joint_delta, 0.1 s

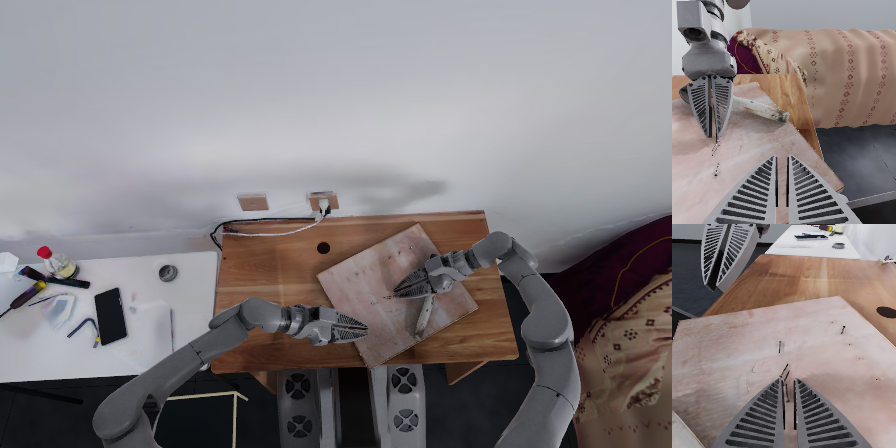R joints -9 -44 -117 -45 63 33 75, 508 -157 33, -12 77 -63, 99 16 0, 11. L joints 37 69 72 -118 -44 12 -43, 383 -32 91, -4 -84 -54, -100 5 0, 11. Camera 80 50 1302, 47 -2 -88, -6 -100 -1

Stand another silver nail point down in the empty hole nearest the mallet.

R496503501506501501503501 L500500500500500500500501
